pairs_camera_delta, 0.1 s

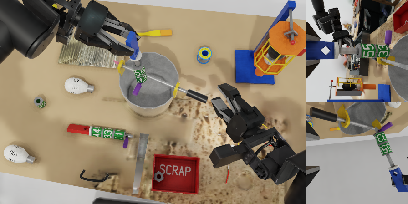R 170 -17 841, -47 -73 50, 19 -64 -75, 44. L -52 -133 770, 87 43 23, 33 -87 37, 30. Camera 1087, 0 -27 -96

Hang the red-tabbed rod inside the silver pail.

R: position x=-3 y=+0 z=+9 rotation rx=-13.2 ry=-4.3 rz=+4.3 grip=+1 | L: position x=-2 y=-15 z=-13 rotation rx=+8.2 ry=-3.5 rz=+4.1 grip=-30
